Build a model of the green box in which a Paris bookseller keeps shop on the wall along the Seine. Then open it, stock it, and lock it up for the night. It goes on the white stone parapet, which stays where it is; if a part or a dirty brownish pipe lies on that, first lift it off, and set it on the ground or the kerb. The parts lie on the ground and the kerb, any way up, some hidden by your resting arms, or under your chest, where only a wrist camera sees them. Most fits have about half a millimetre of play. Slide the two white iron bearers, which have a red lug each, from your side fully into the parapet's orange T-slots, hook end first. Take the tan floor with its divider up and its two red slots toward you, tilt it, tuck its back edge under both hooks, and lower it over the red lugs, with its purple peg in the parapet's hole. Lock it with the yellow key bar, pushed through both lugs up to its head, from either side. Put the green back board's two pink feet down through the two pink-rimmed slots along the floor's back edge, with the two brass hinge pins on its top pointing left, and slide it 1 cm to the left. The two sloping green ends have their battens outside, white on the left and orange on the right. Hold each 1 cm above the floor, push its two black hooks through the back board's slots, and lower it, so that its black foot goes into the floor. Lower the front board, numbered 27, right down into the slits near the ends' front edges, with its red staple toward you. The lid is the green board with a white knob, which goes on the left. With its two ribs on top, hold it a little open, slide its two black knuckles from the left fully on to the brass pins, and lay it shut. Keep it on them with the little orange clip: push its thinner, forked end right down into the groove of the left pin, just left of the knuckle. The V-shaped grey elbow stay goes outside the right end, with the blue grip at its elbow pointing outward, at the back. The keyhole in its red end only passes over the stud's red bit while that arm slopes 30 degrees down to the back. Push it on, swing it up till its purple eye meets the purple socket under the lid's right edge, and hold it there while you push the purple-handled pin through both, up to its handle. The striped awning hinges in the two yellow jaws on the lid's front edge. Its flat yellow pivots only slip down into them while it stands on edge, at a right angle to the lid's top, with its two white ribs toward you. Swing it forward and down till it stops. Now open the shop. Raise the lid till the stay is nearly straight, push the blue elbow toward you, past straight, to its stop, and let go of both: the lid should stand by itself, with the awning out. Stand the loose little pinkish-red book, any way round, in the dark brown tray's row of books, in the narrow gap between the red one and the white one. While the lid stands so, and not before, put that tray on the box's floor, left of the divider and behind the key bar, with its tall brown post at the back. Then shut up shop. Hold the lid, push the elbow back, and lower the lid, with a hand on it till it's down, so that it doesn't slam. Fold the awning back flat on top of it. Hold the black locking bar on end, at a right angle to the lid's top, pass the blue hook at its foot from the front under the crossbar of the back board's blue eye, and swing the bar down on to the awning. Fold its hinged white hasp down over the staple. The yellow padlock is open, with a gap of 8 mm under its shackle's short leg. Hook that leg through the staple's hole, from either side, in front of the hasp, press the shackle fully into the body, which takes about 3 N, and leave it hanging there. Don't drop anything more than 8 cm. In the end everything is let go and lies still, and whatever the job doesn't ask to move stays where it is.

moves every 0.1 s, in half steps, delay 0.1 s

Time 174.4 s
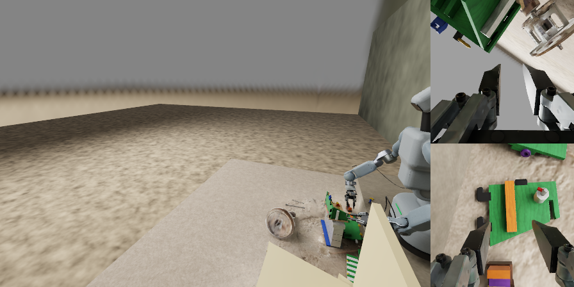C517 R814795696488586450403500522045e875667697 L729735580438527573451560436023e788641472

L512492497511474472500
L512490497510476471500
L513492498510478471500
L513490500512480470500e539496488
